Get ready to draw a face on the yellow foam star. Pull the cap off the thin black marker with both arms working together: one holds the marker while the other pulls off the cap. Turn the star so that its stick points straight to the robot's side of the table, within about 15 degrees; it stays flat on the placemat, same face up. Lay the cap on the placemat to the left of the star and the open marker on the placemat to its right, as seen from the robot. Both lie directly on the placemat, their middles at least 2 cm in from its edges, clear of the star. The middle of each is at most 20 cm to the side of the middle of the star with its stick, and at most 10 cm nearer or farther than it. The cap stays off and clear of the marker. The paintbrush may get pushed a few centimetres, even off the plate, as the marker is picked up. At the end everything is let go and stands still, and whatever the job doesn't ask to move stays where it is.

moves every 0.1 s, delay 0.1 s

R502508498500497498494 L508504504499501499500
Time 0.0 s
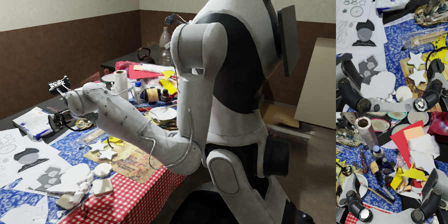C529 R497587592421556523527498596121e613590559 L406619445445559559573500568120e510610384

R504516495501494495494 L515508508497502498500
R507526494501491492483 L524514513495503497489
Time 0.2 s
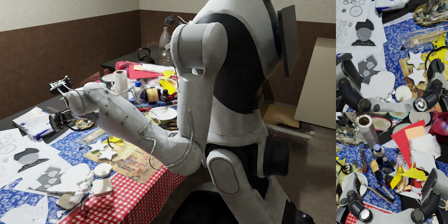C529 R498590590421558520522497597116e613590559 L409620447446561558574500568120e511610384

R509531492501489491486 L529516515495504497489
R508528494500491492492 L526514514496504497493
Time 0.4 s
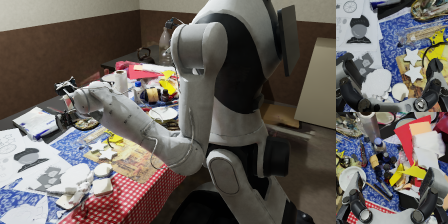C529 R500596589424563515514494599104e615589558 L414623450449564557575501566111e513610384

R508528493500491492486e509488504 L526514513496504497492
R508531492501490491487e509486505 L529515515495504496493
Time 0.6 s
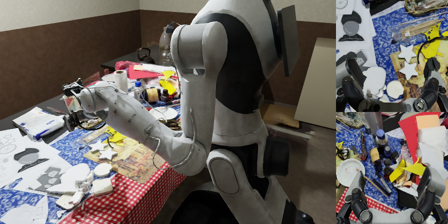C529 R501600587426566510507493599098e616587559 L418626452451567556577502564108e515610384

R508529493501491491492 L526514513496503496495
R508528493501491491486 L525513514496503497492e504498493
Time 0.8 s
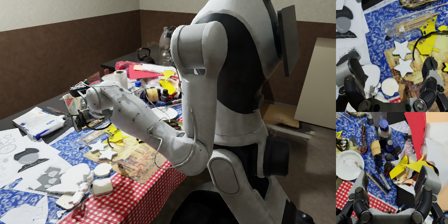C529 R503606586430571506499491600090e617585560 L424629455455570555578501562104e516610384

R508530492501489491487 L528516514495504497492e504498492
R507527493501491492492 L526514513495505497495
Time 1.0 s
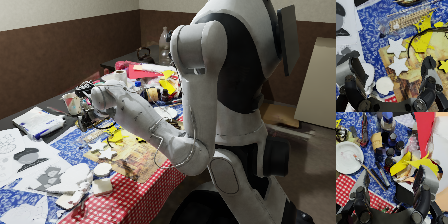C529 R504612584434575501491491599079e618583561 L429632458458573554580502560097e517610383

R507528494501491492486 L527514513496504497492
R508530492501489492487 L529515515495504497493
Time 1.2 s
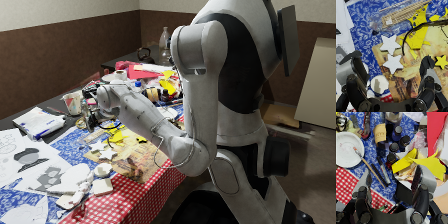C529 R505616583437578499486490599076e618582561 L432634460460575553581502559095e518610383

R507526494501491492492 L527514514496504496495
R507526494502491492486 L526513514496503497492e498499497
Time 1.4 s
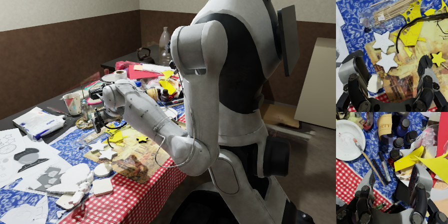C529 R507623581443582494477491597066e617581563 L439638464464578551583502556090e519610383

R508528493502489491487 L528515514495503497492e497499496
R507526493501491492491 L527514513495505497495
